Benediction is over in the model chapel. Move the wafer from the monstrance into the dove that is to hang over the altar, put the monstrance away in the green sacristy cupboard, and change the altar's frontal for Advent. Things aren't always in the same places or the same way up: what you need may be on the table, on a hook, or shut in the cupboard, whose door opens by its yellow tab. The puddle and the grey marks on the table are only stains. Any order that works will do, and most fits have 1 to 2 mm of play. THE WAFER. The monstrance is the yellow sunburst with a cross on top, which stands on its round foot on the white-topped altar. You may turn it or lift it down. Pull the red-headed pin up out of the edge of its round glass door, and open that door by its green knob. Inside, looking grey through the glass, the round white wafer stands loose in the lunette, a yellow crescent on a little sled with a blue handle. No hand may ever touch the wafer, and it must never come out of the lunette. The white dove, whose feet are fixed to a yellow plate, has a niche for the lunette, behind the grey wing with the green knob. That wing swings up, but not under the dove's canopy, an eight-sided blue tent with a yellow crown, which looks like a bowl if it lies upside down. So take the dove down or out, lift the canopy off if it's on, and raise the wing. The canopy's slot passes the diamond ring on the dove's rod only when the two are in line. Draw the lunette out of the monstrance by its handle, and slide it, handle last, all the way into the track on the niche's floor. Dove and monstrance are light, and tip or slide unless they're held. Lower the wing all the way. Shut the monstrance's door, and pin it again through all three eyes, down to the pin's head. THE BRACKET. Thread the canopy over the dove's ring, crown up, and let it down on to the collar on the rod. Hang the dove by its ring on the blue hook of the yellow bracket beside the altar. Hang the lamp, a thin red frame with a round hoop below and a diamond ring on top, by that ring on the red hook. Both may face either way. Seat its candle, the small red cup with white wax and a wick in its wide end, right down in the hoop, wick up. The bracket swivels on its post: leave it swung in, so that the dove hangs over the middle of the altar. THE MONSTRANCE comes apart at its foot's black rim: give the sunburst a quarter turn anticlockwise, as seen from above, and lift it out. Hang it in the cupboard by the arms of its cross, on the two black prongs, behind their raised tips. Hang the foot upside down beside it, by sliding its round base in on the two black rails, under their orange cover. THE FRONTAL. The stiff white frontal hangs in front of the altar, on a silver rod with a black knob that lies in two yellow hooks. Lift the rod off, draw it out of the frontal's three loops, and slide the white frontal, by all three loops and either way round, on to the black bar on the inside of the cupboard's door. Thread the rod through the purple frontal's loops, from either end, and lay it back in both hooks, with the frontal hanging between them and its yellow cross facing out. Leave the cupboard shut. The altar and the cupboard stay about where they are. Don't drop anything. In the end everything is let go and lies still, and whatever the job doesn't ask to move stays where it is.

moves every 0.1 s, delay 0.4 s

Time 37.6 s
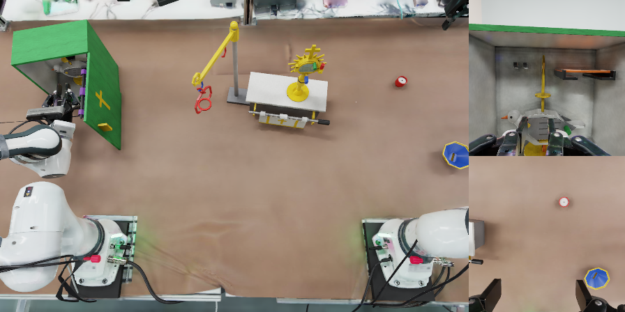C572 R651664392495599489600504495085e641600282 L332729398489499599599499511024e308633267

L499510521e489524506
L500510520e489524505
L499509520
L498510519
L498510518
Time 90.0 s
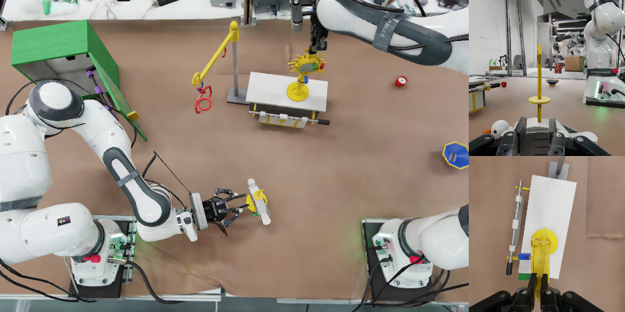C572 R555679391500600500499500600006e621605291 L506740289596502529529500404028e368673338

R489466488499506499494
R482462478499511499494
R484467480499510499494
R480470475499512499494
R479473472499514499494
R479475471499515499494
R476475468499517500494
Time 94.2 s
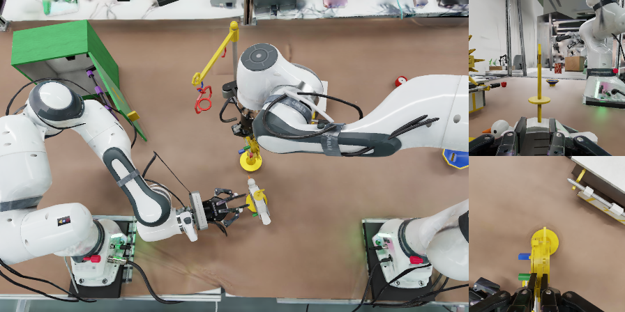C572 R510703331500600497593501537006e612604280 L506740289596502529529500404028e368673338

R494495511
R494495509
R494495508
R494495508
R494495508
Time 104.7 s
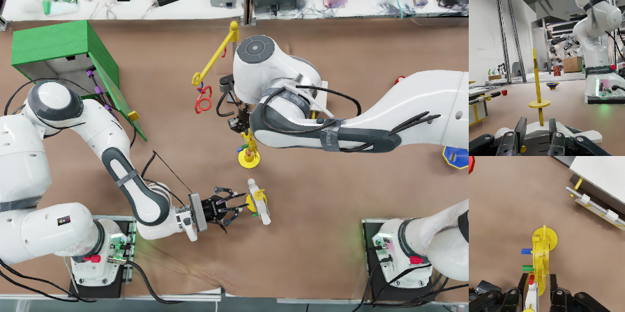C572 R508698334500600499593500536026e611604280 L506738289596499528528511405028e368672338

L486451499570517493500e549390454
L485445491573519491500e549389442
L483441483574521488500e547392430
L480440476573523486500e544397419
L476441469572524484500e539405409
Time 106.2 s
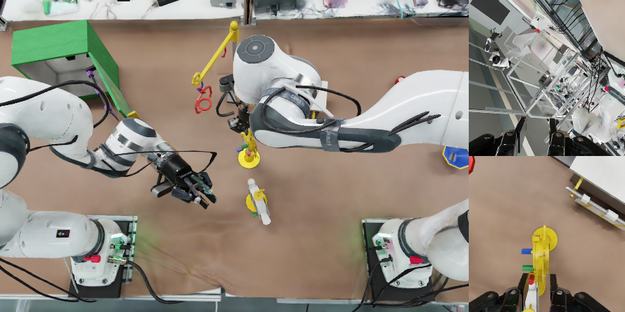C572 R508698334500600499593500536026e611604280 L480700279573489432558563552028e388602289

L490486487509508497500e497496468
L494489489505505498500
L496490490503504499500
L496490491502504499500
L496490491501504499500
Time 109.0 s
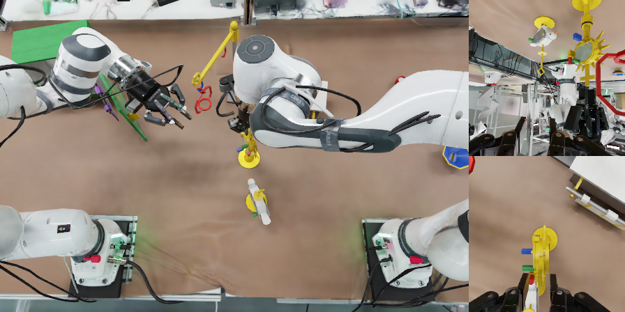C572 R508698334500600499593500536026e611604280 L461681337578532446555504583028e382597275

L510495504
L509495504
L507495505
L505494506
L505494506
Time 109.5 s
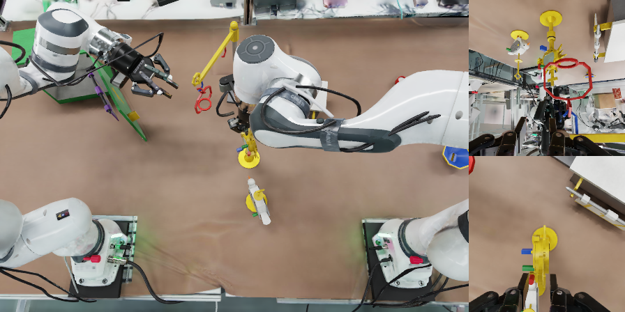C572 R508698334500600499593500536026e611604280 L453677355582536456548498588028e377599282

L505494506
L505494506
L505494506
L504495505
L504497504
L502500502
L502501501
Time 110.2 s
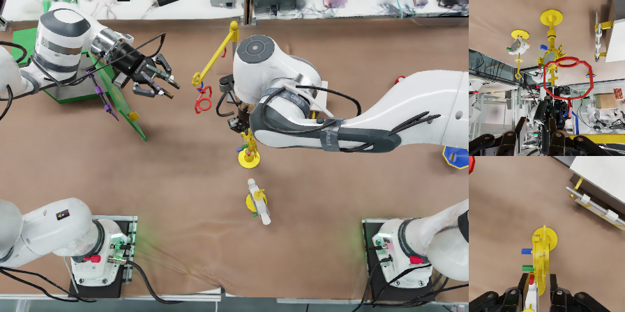C572 R508698334500600499593500536026e611604280 L454676355582536455548499588028e378599282

hold
hold
hold
hold
hold
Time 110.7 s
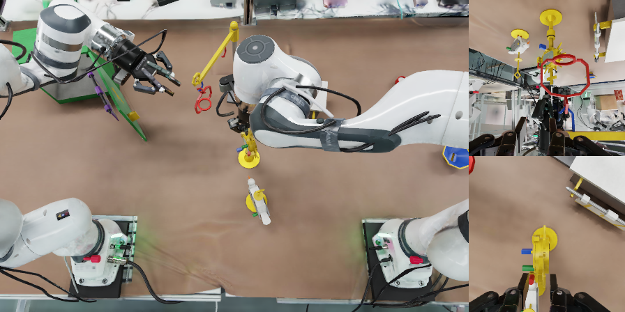C572 R508698334500600499593500536026e611604280 L455675356581537455549500587028e377599283

hold
hold
hold
hold
hold
L503513498500499500494
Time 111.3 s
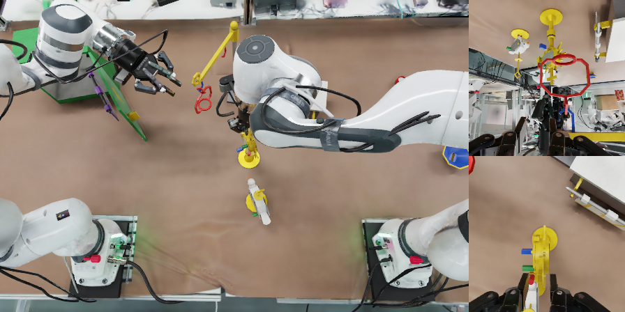C572 R508698334500600499593500536026e611604280 L456676356581536454549500587028e377599283

L507525496500499500494
L508525494500500500494
L509529491
L508528490
L507527490
L505521491
L504518491
L503515491
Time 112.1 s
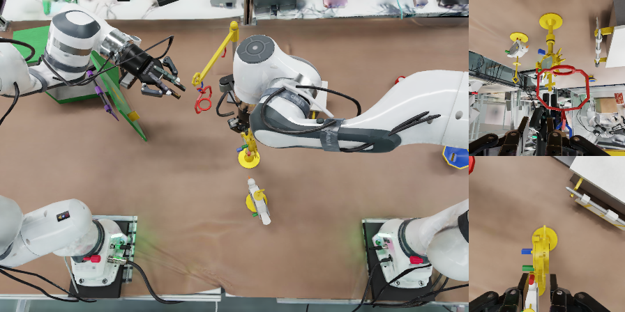C572 R508698334500600499593500536026e611604280 L458682357581537454549502587022e377600286

L503514491
L503514491
L503514491
L503514491
L502514491
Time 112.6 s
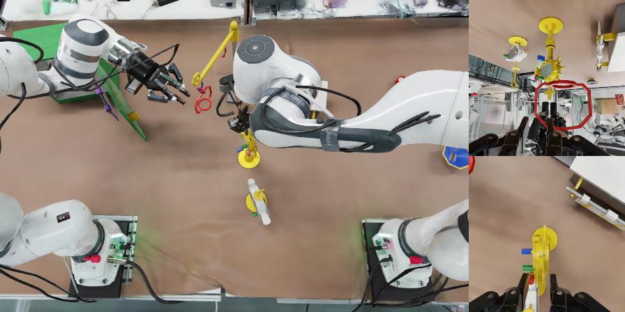C572 R508698334500600499593500536026e611604280 L460688356581536454549502587022e376602289

L501511492
L500508492
L500505493
L500504493
L500504493
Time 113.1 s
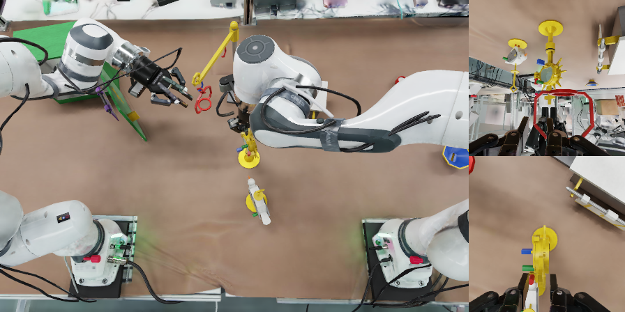C572 R508698334500600499593500536026e611604280 L462692355581537454549502587022e376602291

L500504493
L500504493
L499504493
L499502495
L498500497
L498498499
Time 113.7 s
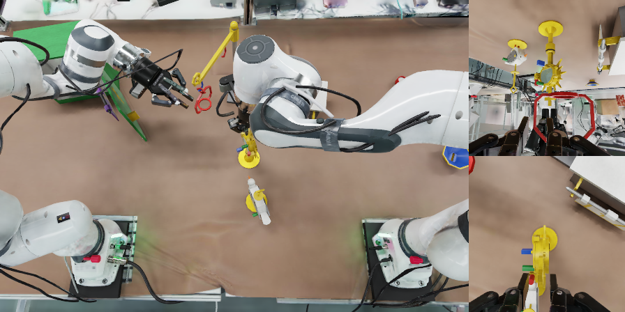C572 R508698334500600499593500536026e611604280 L462693355581536454549501587022e376602291

L498497500
L498497500
L498497500
L498497500
L498497500
L498497499
L499497499
L499497498
L500498498
L500498498
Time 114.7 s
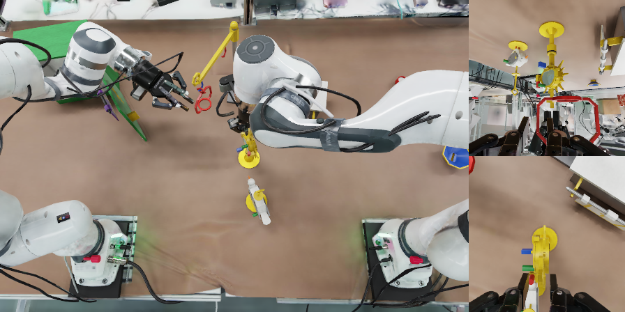C572 R508698334500600499593500536026e611604280 L462694354581537454550500587022e376602291

L500498498
L500498498
L500498499
L500498499
L500498499
L500498500
L501498500
L501498500
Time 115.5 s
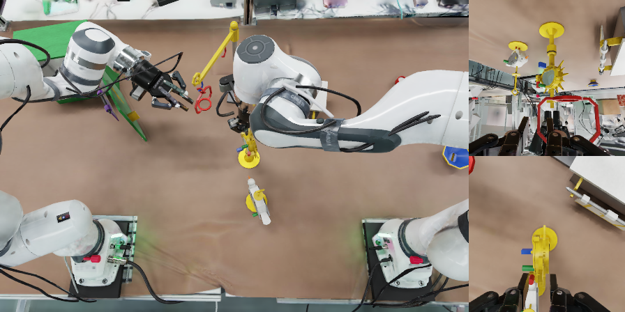C572 R508698334500600499593500537026e611604280 L462694353581537454550500587022e376602291

L501498500
L505500498
L509502496
L509502496
L510503496500500501500
L510503496
L511503497
L511504496
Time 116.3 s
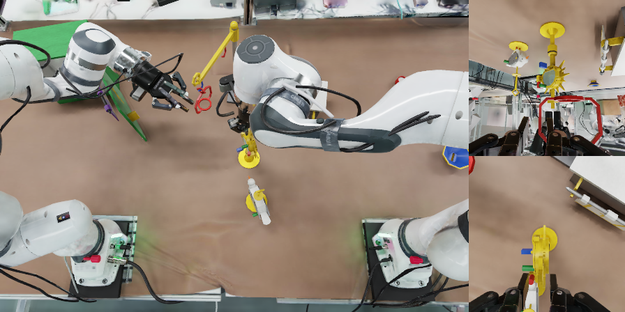C572 R508698334500600499593500537026e611604280 L462694353581537454550500587022e376602290

L512504496
L512504496500500501500
L511503497
L509501499
L506500500
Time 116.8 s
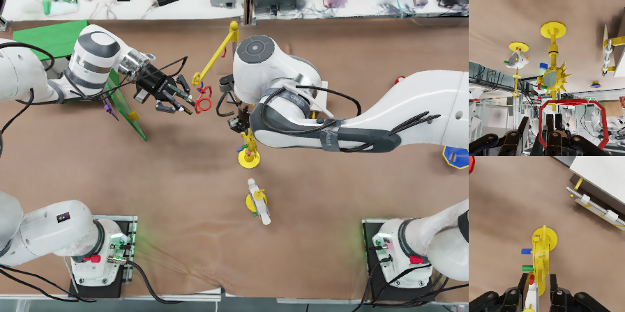C572 R508698334500600499593500537026e611604280 L465696351580538453550500586022e377602290

L505500501
L504499502
L504499502
L504499502
L504499502
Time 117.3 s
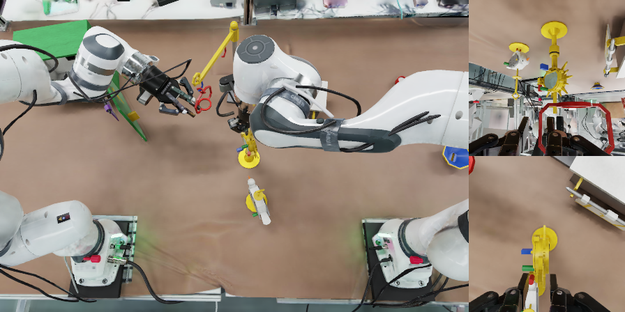C572 R508698334500600499593500537026e611604280 L467697349579539453551500586022e378602290

L504499502
L504499501
L503500501
hold
hold
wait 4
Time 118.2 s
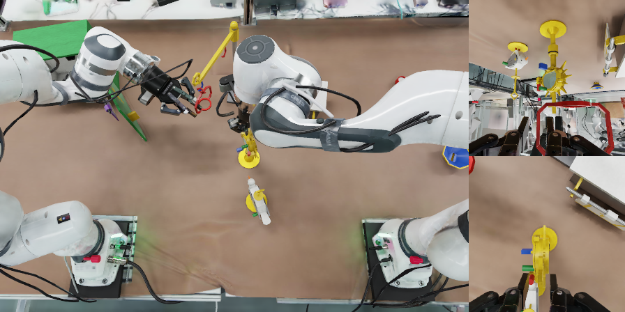C572 R508698334500600499593500537026e611604280 L468697349579539453551500586022e378602290

hold
hold
hold
L500499500500500500478
L500499500500500500478
L500499500500500500479
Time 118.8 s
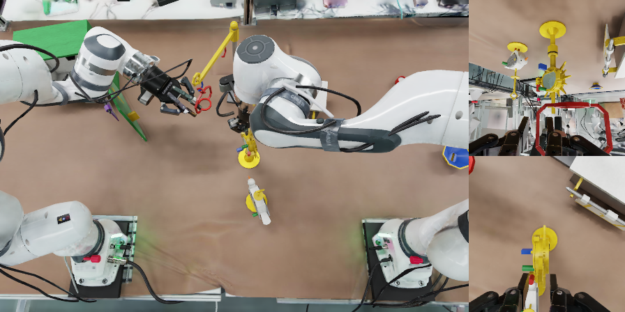C572 R508698334500600499593500537026e611604280 L468697350580539454550500586022e378602290

L500499500500500500495
hold
hold
hold
hold
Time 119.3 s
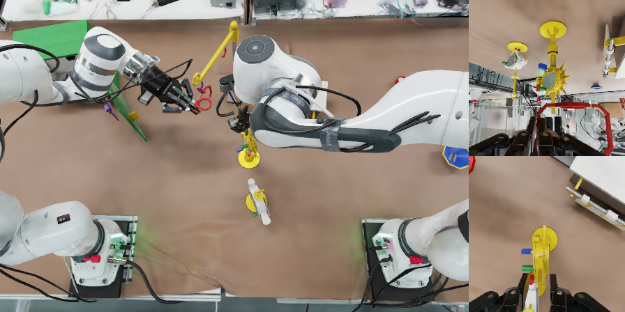C572 R508698334500600499593500537026e611604280 L468697350580539454550500586004e378602290

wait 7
L498493497
L496488494
L492487487
L488489481
L485494478
L484496476
L487495491
L490492506
L495488524
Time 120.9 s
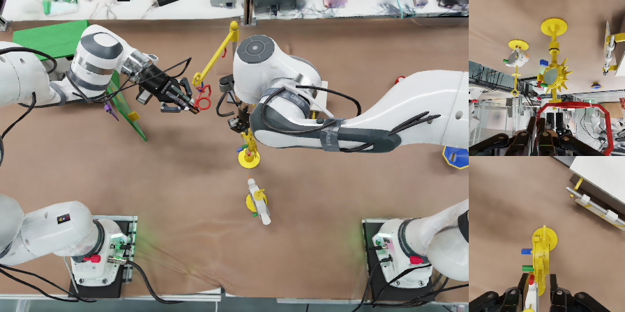C572 R508698334500600499593500537026e611604280 L467694348580539454550501587004e379601287

L499485537
L503480549
L504481545500501497497
L506482550499501496497
L507484553499501496497
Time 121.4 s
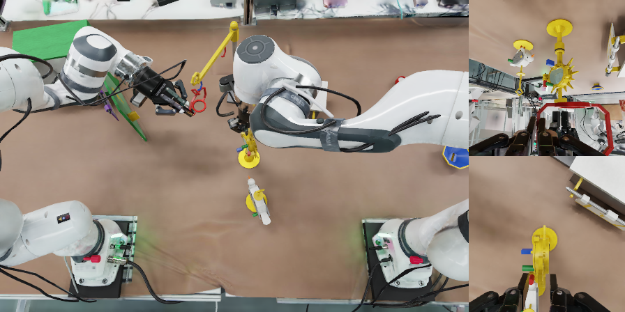C572 R508698334500600499593500537026e611604280 L464692346579541455549502587004e380599283

L507484554499501496497
L508485558500501496497
L509487560500501497497
L509504555
L510521550
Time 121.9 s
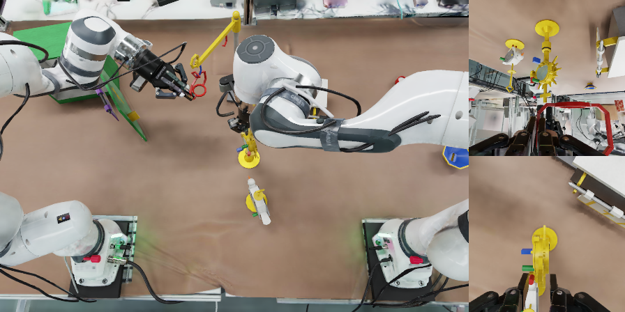C572 R508698334500600499593500537026e611604280 L465687359580541455548502588004e377602290

L509529540
L514531525
L519530515
L524527506
L526527502
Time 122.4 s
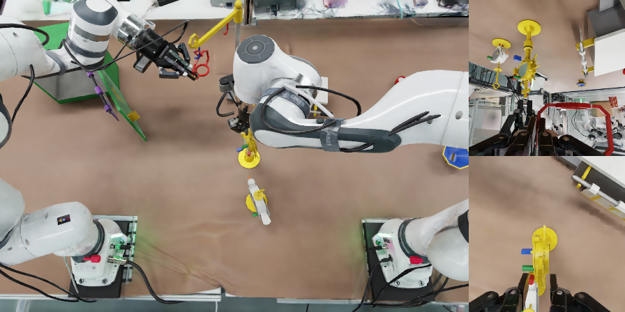C572 R508698334500600499593500537026e611604280 L467685373580539456548500588004e374608301

L527527502
L521527507500497502494
L518527509500496502494
L514528511499495502494
L513528511499495502494
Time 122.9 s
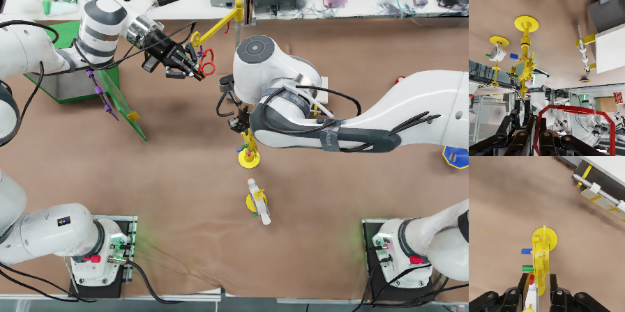C572 R508698334500600499593500537026e611604280 L472686373580537452551500586006e375611306

L513528510499494502494
L514528510499494503494
L514528510499494503494
L511529510499495503494
L508529512499495503494
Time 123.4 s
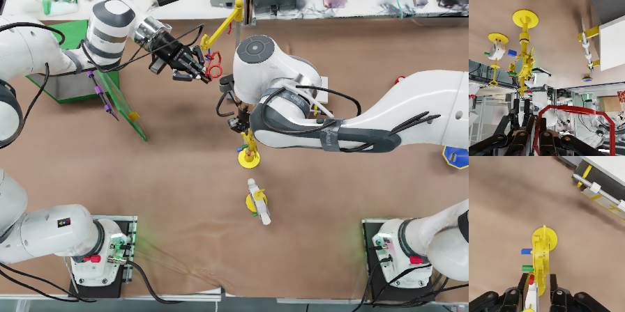C572 R508698334500600499593500537026e611604280 L477686371579536451553499585006e376611306

L504529514499494504494
L503528516499494504494
L502528516499494504494
L502528516499494504494
L502528516499494504494
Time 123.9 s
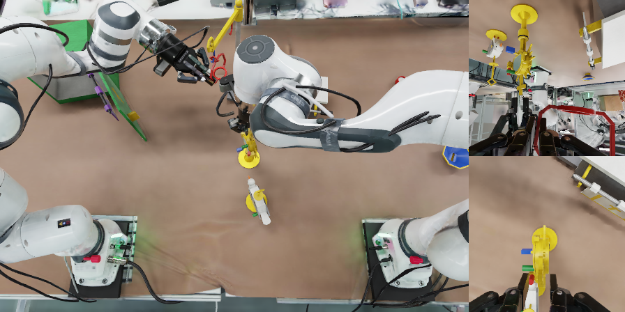C572 R508698334500600499593500537026e611604280 L480686369579536451553499585006e377611306

L502528516499494503494
L502528516499494503494
L502528516499494503494
L502528516499494503494
L502528516499494503494
L502528516499494503494
L502528516499494503494
L500500500500500500494
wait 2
L498502502
L497503503
L497503504
L497503504
L498502503e498501502
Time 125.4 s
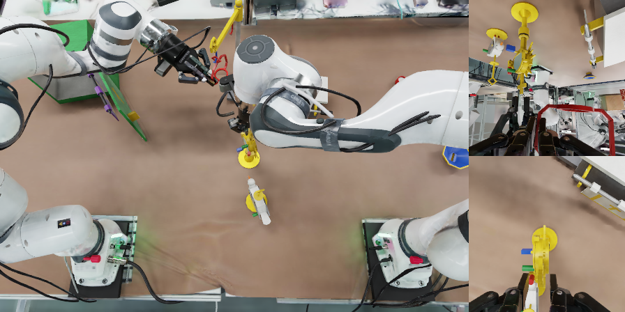C572 R508698334500600499593500537026e611604280 L481686368579536450554499584005e378611306

L499501501e499500501
L500501500500500500495e500500500
Le500500500
hold
L500501502
L500501502
L499501502
L499501502
L500501502
L499501502
L499501502
L500501502
L499501502
L499501503
L499501503
L499501503
L499502498
L499503494499499501495
L498504490
L498505488499498501495
L498505488499497501495
L498505488499496501495
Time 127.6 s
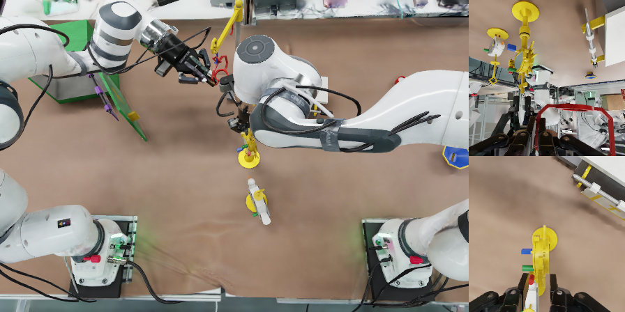C572 R508698334500600499593500537026e611604280 L481685367579536449555499584005e378611305

L497506490500495501495
L497506491500495501495
L497506492501495501495
L497506493501495500496
L497506494502495500495
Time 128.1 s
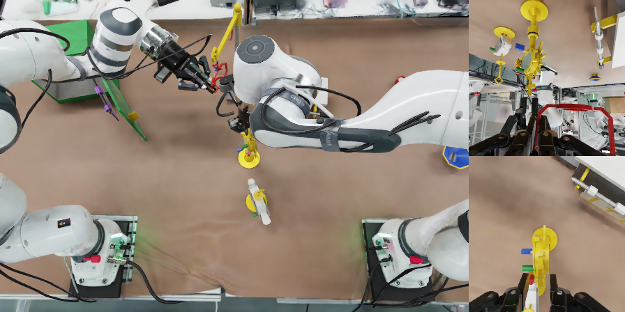C572 R508698334500600499593500536026e611604280 L481687362578536448555502584004e378609302

L497507494502495500495
L497506495502495500496
L498506496501495500496
L498505497501495500496
L499504499502495500496
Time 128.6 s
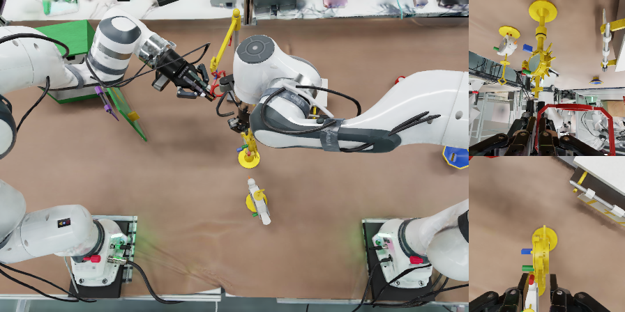C572 R508698334500600499593500536026e611604280 L480689356578536449553505585004e379606298

L499504501502495500496
L499504501502495500496
L499503502502495500496
L499503502502496499496
L500503502502496499496
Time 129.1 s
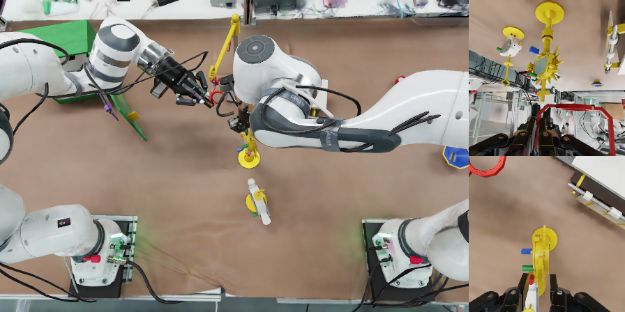C572 R508698334500600499593500536026e611604280 L479691352579537450551507586004e380604294

L500503502502496499496
L500503502502495499496
L500503502502495500496
L500503502502495500496
L501502502502496500496
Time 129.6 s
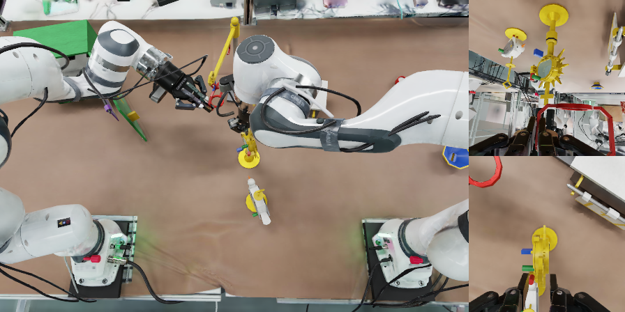C572 R508698334500600499593500536026e611604280 L478693350579538451549508587004e381603292

L500502500502496500496
L500503498502497500496
L499504496502498499496
L498505494
L497505492
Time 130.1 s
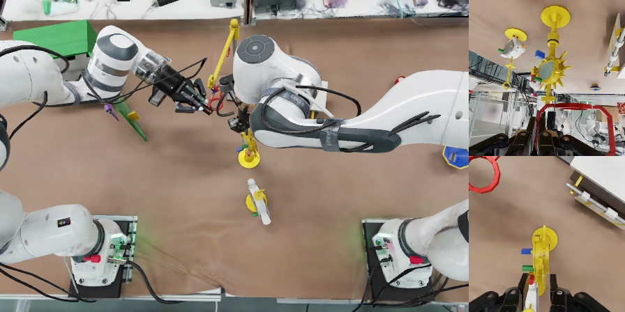C572 R508698334500600499593500536026e611604280 L478694348580538453547509588004e381602290

L497505491
L497504491
L498503492
L499503493
L499502494
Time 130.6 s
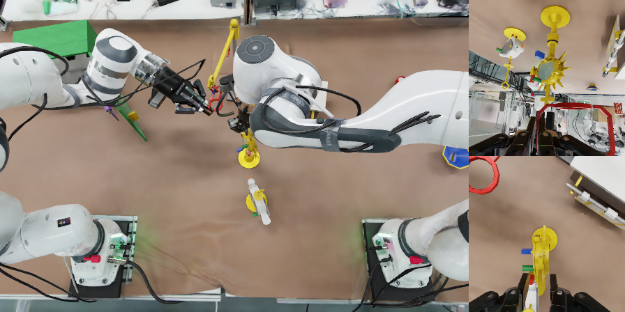C572 R508698334500600499593500536026e611604280 L478694348581538455545510589004e381601288

L499502494
L499502495
L499503495
L499503495
L499503495
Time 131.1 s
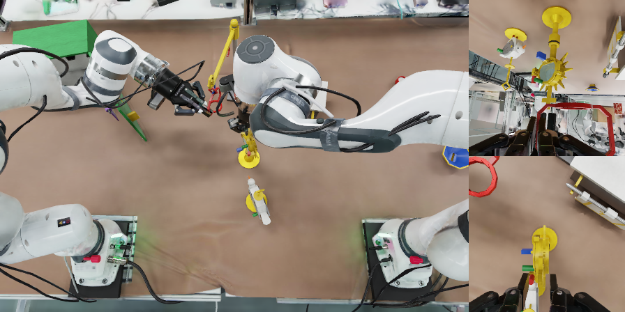C572 R508698334500600499593500536026e611604280 L478694347581538455545510589004e382601288

L499502495
L500502495
L500502495
L500502496
L500501496
L499501497
L499501497
L499501497
L499501497
L500501496
L500501497
L500501498
hold
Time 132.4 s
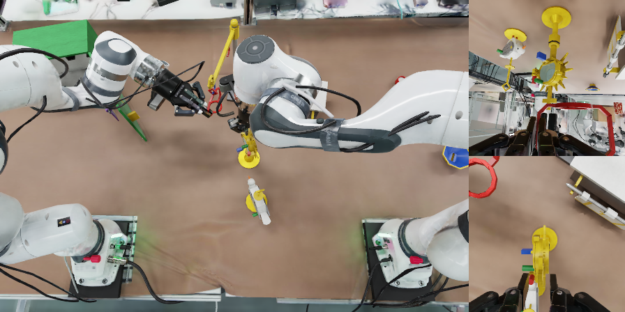C572 R508698334500600499593500536026e611604280 L478695346581538455545509589004e381601287

hold
hold
hold
hold
hold
hold
